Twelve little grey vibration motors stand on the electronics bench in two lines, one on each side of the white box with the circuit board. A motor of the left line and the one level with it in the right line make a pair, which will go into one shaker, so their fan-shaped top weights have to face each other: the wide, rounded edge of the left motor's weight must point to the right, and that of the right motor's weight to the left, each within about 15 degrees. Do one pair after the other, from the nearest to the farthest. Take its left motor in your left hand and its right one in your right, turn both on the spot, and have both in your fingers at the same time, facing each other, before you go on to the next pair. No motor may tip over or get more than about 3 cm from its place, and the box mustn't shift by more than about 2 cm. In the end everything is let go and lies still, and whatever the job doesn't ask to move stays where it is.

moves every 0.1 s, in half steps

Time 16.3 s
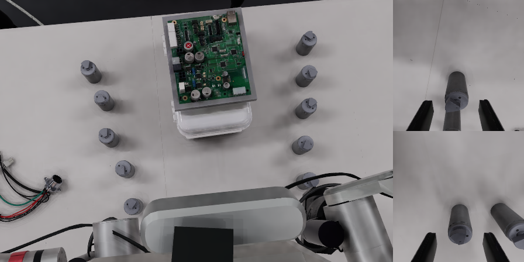C579 R559718246500600500510500600054e607615259 L473718233500600499408500461054e411643224

R501484510e511492489 L495484514
R501488510 L495486514
R502486516 L492486517e490482539
R500482526 L491482527e489476549
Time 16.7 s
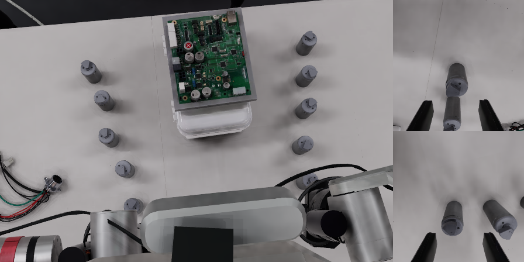C579 R559715250500600500510500600054e609613259 L472714237500600499408500462054e409640231

R500482524 L491482527
R498486522 L494486520502502498500
R498486520 L494486522
R498484522 L494484524e496474546
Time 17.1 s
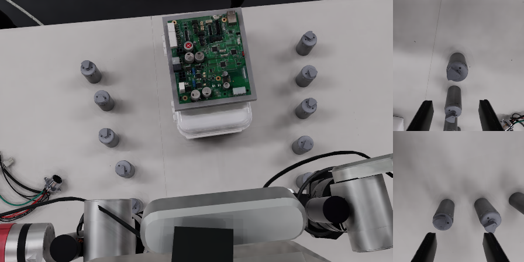C579 R559712254500600500510500600054e609609260 L470711241501600500407500462054e407636236

R500484526 L494482526e497470554
R500484526500498500500 L491484527
R500486522 L494486520
R499492512 L499492512
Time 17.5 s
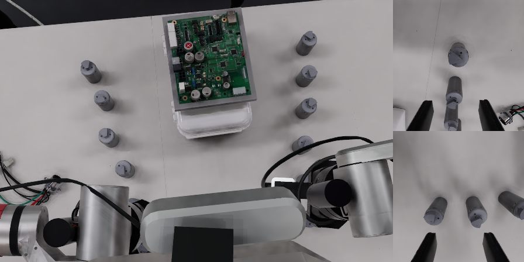C579 R560709258501600500509500600054e609606262 L469708245500600500407501463054e406632243

R498498504 L500498504e502490518
Le502492516
hold
hold
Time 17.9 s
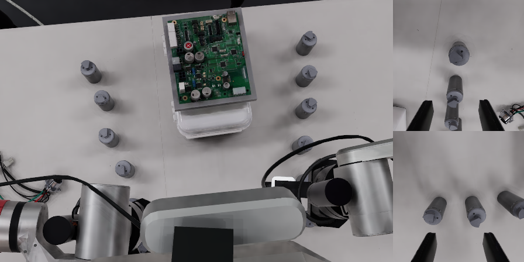C579 R560709258501600500509500600054e609606262 L469708246501600500407501463054e406631245

hold
R497508508 L497508508
R496516516 L496518516
R500520522 L496522522e508488525
R500520522 L496522522e509486529
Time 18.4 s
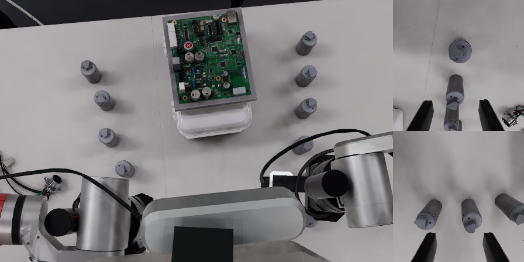C579 R559712261500600500509500600054e608608263 L468712249501600500407501462054e407630247

R500522522 L496520522
R498520520 L496518518
R499518514 L499518512
R499518510 L501520510
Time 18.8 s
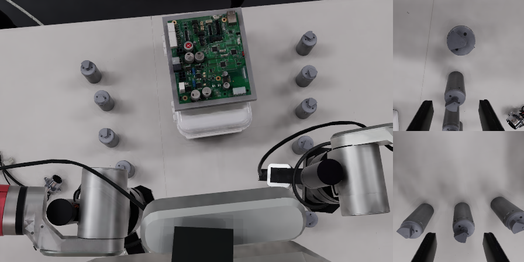C579 R559716265500600500509500600054e606609264 L467716252500600501407500463054e407629249

R499520508 L501518508e512496517
R500516504 L502514504498502500500e510494519
R502514500500498500500 L500512504
R502514498 L502514500
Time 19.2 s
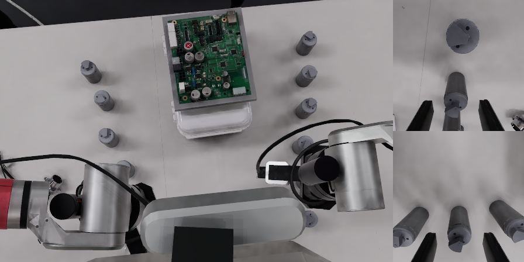C579 R559718266500600501508499600054e605611265 L467719253500600500407500463054e409629251

R502516496 L502514498
R500514496 L502514498
R500512496 L502512500
R502512498 L502510500
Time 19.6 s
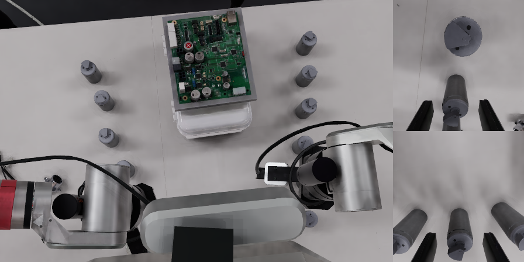C579 R559721266500600501508499600054e604613265 L467721253500600500407500463054e410629251

R502510498 L502510500
R502510498 L502510498
R500510496 L502508498e507498509
R502508496 L502506498e507498511
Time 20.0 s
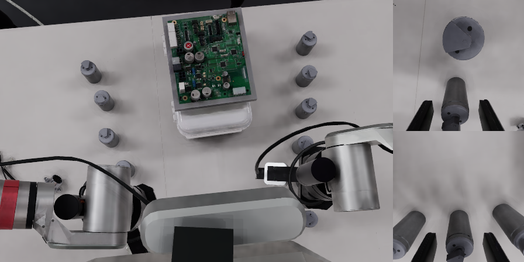C579 R559722266500600501508499600054e604614265 L467723253500600500407500463054e410630251

R500508496 L502506502
R500508498 L502506500
R500508498 L502506498
R502506498 L502506498
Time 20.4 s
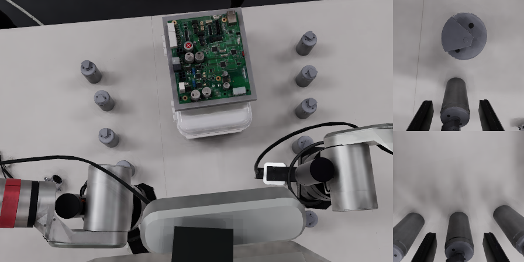C579 R559723266500600501508499600054e603615265 L467724253500600500407500463054e411630251

R502506496498498500500 L502506498
R502508496 L502506500
R502508498 L502506498
R500506498 L502506498502502500500
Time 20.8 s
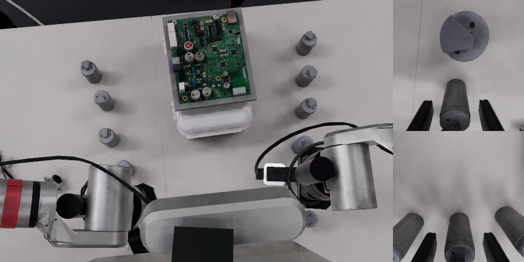C579 R559725266500600500508500600054e603615265 L467725253500600500407500463054e411630251

R500506498 L502506498
R500508496 L502506498
R502506496 L502504500
R502502496
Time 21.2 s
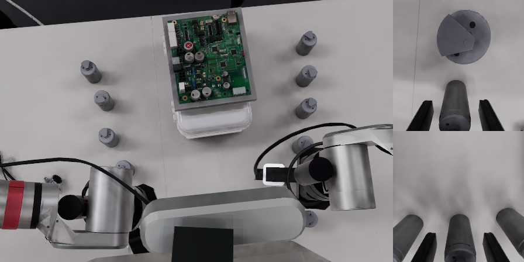C579 R559725266500600500507500600054e602616265 L467726253500600500407500464054e411631251

hold
hold
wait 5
R500500500500500500470 L500500500500500500470
R500500500500500500470 L500500500500500500470
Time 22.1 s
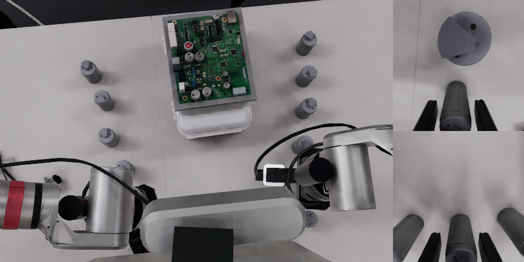C579 R559726266500600500507500600038e602616264 L467726253500600500407500464039e412631251

R500500500500500500481 L500500500500500500481
R500500500500500500491 L500500500500500500491
R500500500500500500491 L500500500500500500491
R500500500500500500491 L500500500500500500491
R500498500500516500490 L500498500500518500490
R500494500500532500490 L500494500500534500490
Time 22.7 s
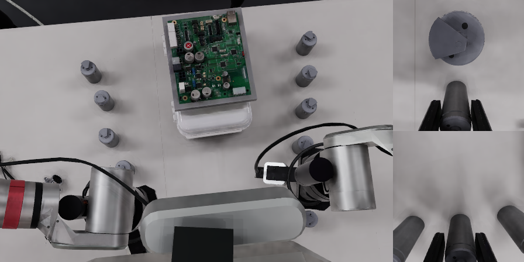C579 R559726266500600500512500599034e603616264 L467726253500600501405500469034e412630251

R500494500500570500490 L500494500500544500490
R500496502500600500490 L500496500498550500490
R500496502500608500490 L498496500498552502490
R498496502500610500490 L500496502500552500490e503494508
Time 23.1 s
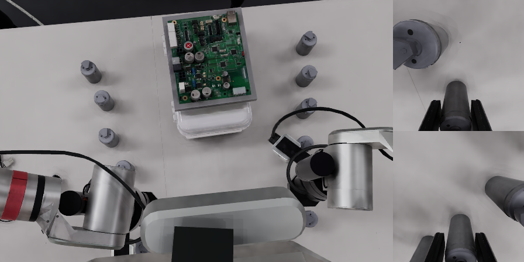C579 R559725266500600500569500572034e605618259 L467725253500600500400500504034e413627256

R498498500500608500490 L502498500500552500490e498498502
R498500500500608500490 L500498500500550500490
R496500500500608500490 L500500500500552500490
R496500502500608500490e505530448 L500500500500554500490
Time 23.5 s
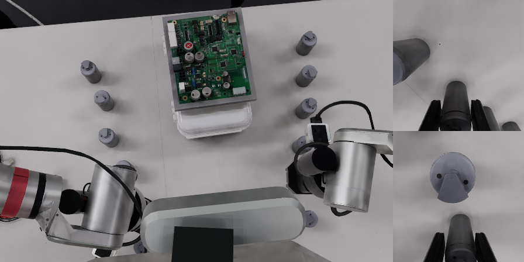C579 R559725266500600499599500489034e607623250 L467725253500600500412500547034e414626258

R496502502502610500490e503532446 L500500500500552500490e498502498
R498502500502610500490 L500500500500552500490e493506489
R500502500500578500490 L498504500500544500490
R498504502500548502490 L496504502500538500490
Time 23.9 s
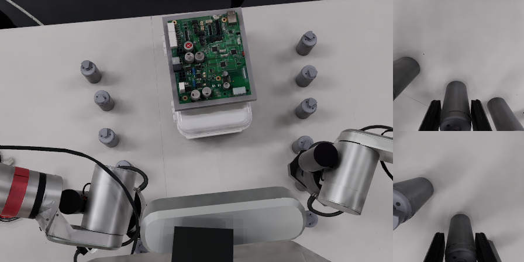C579 R560725266500600500571500430034e608627242 L467726253500600500434500575034e414626258

R498504502500524500490 L498502502500522500490
R498502502500506500490 Le495508489
R498500504 Le493510487
R498498504
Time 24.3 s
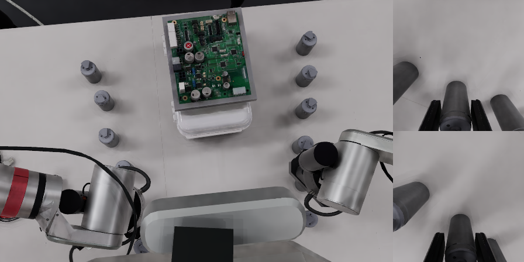C579 R560726266500600499567499426034e607628241 L468726253501600500439501579034e414626258

R498498504
R498498504
hold
hold
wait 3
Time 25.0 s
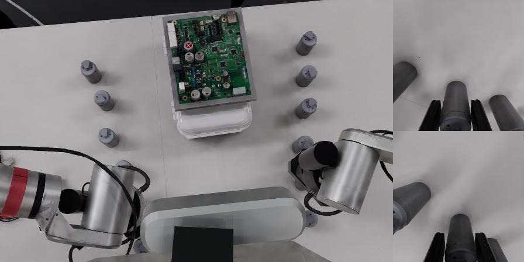C579 R559725266500600500567500426034e607628241 L467726253500600500439500579034e414626258

R500498500500500500521 L502498498500500500521
R500498500500500500521 L502496498500500500521
R502486500500500500515 L500486500500500500515
R502476500 L500476502e483500488
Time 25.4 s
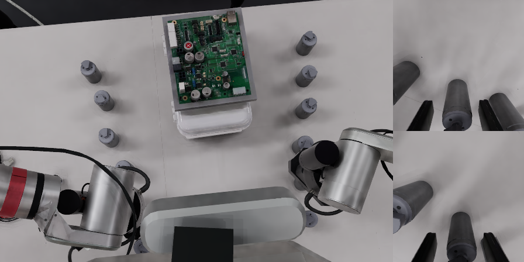C579 R559723266499600500567500426053e608627241 L467724253500600500439500579054e413625258

R502472500 L500470504e481498486
R502472498 L500472498
R502478498 L500476500
R502480504 L499478508
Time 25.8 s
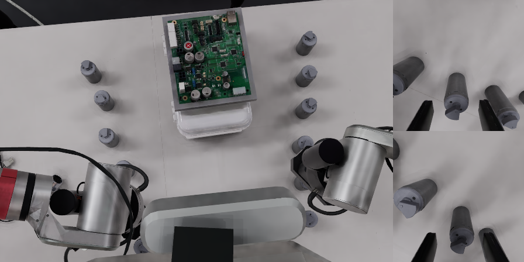C579 R559718266499600500567500426053e610624242 L467719254500600500439500579054e410624257

R501478510 L497476514
R501484510 L497484512
R501488512 L497486514
R502486518 L494486520
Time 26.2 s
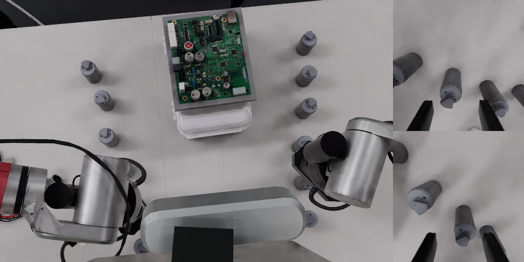C579 R559715269499600500567500425053e610623243 L467715256500600500439500579054e409621258

R502482524 L494482526
R502482522 L494482524
R500488516 L496486518
R500488518 L496488518500502500500
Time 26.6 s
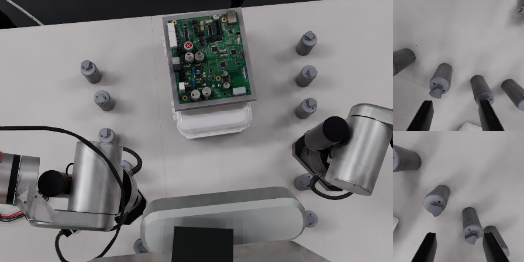C579 R559712273499600500567500426053e610622246 L465712260500600500439500579054e408618260

R500486520 L496486522
R504484524500498498500 L494482526
R504486522 L494482526
R502490518 L496488518
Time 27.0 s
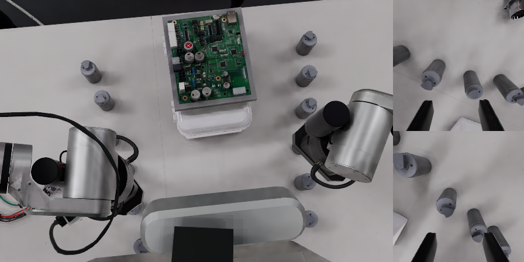C579 R558709277499600500568500426053e610621248 L464709265500600500440500580054e407615261

R503496508 L499494510
R504500500
R504502498
R504502498
R504500498
hold
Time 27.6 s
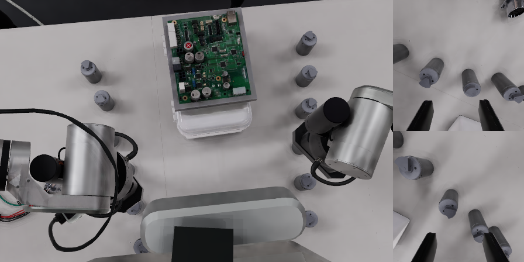C579 R558708278500600500568500426053e610621249 L464709266500600500440500580054e407614262

hold
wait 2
R501510508 L499510508
R500518516 L496518516
R496520522 L496522518
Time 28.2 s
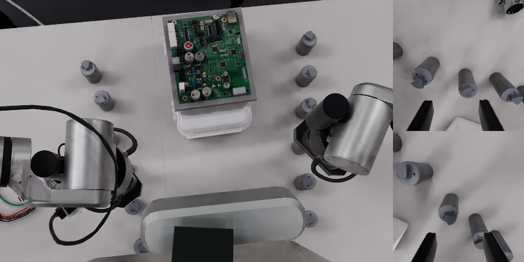C579 R559711280501600500568499426053e609622249 L463711268500600500439500580054e408615262

R494520522 L496522516
R494520520 L497522514
R494518518 L497518512
R497518514 L497520508
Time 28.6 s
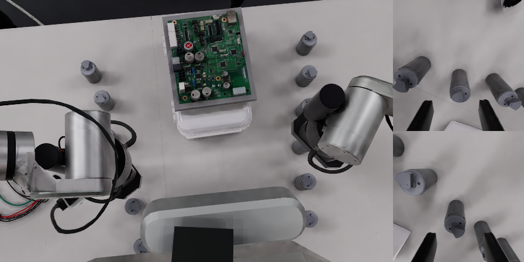C579 R559715284501600500567499426053e606624251 L462714272500600500439500580054e409616262

R495518510 L499520506
R495518508500498502500 L500520502
R495514508 L500514500
R496512504 L500514498500502500500
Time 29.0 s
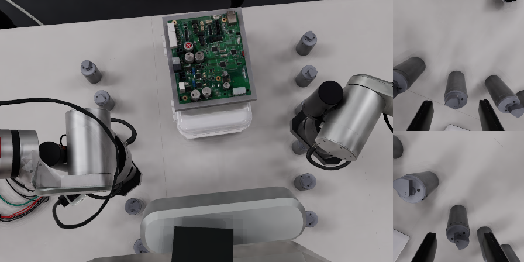C579 R559718285500600499568499427053e605625251 L462718273500600500439500580054e410617262

R494514499 L500516496
R496514502 L500516496
R496512502 L500516496
R496512500 L502514498
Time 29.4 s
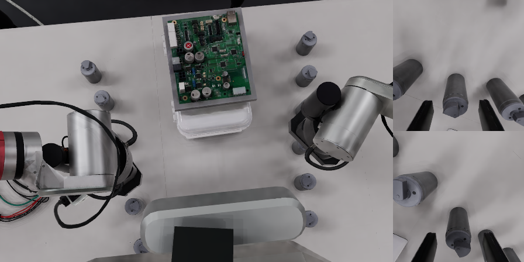C579 R559720285500600499568500427053e604627251 L462720273500600501440500580054e411619262

R496510500 L502512496
R496510500500498500500 L502510498
R496510500 L500510496498502500500
R496508502 L500510496
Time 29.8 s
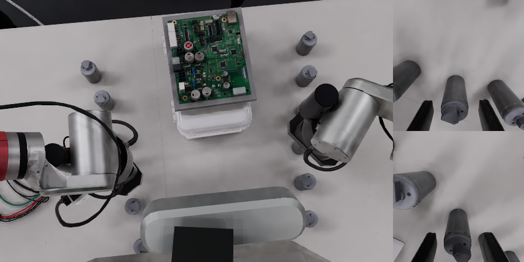C579 R559722285500600499568499427053e603628251 L462722274500600500440500580054e412620261

R496506502 L502510496
R496506502 L502508496
R494506501 L503506494
R496506502 L501508494
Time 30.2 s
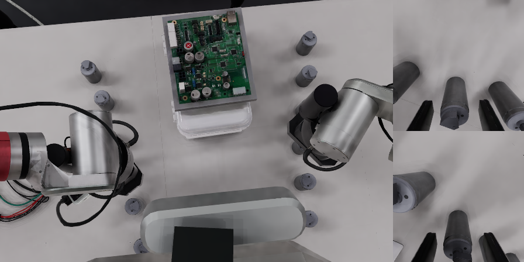C579 R559723285500600499568499427053e603628251 L462724273500600500440500580054e412620261

R496506502 L502508496
R496506502 L500508496
R494506501 L502508496
R496506502502498502500 L500508496
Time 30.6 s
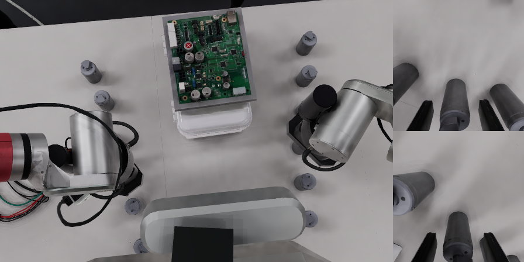C579 R559724285500600500569500427053e602629251 L462725273500600500440500580054e413621261

R496506502 L502506498500502500500
R498506500 L500508498
R498508498 L502508496
R496506498 L502506496
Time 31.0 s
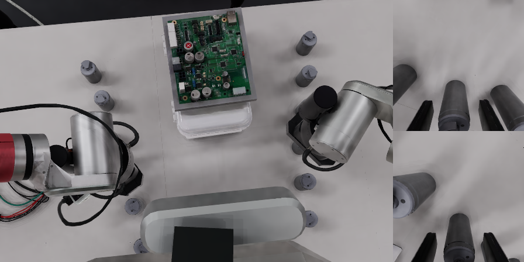C579 R559725285500600500569500428053e602629251 L462726273500600500440500580054e413622261

R496502498 L502502496
R496500500
R496502500
R496502500
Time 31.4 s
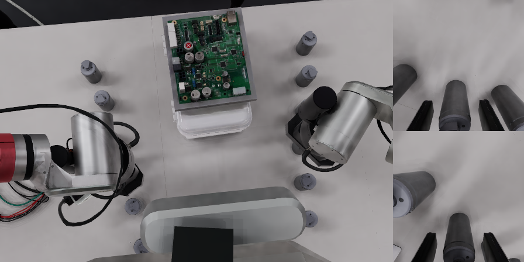C579 R559725285500600500569500428053e602629251 L462726273500600500441500580054e413622261

hold
hold
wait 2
R500500500500500500470 L500500500500502500470
R500500500500500500470 L500500500500502500470
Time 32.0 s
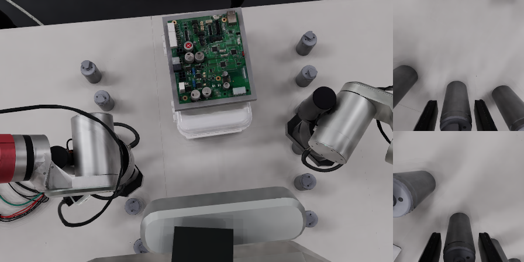C579 R559726285500600500569500428038e602629251 L462726273500600500441500581038e413622261

R500500500500500500482 L500500500500500500482
R500500500500500500491 L502500500500500500491
R500500500500500500490 L502500500500500500491
R500500500500500500490 L502500500500500500491
R500496500500516500490 L502496500500484500490
R500492500500532500490 L500494500500466500490
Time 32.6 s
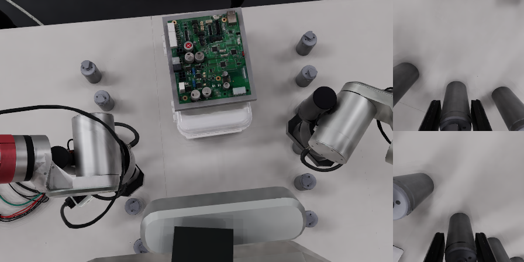C579 R559725285500600500563500422034e602630250 L462726273500600500435500576034e413623260

R498494500500550500490 L498494502500436500490
R498496500500560500490 L496496502500414500490
R498496500498562500490 L498498500500406500490
R498496502500562500490 L496498500500406500490
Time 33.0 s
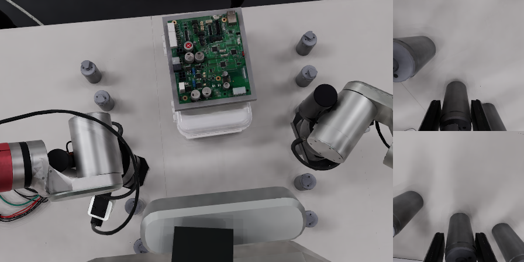C579 R559725285500600500530500405034e601632247 L462725273500600500405500531034e411626256

R500498502500562500490 L498500500500406500490e492534457
R500498498500562500490 L500500500500406500490e496536453
R500500500500562500490 L500502498500406500490
R498500500500562502490 L498502500500406500490
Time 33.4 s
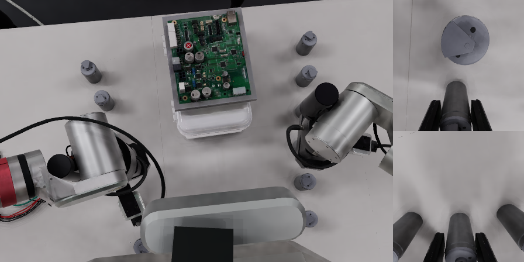C579 R559724285500600500479500402034e599636243 L462725273500600500411501455034e411633247

R500500500500562500490 L498502500500406500490
R502502500500562500490 L498502500500406500490
R500504500500552500490e483522472 L498504500498430500490
R502504500500544500490e482520476 L496506500498454500490
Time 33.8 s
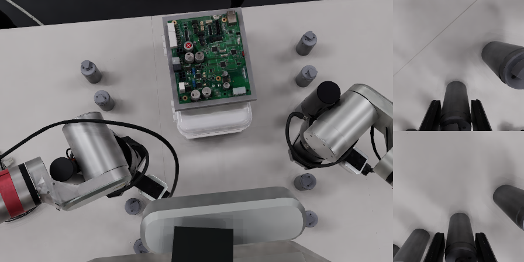C579 R559725285500600500442500419034e597639239 L463726273501600500450500413034e412637241

R500502498500524500490 L496504500500478502490
R502500500500506500490 L496502500500494502490
hold
hold
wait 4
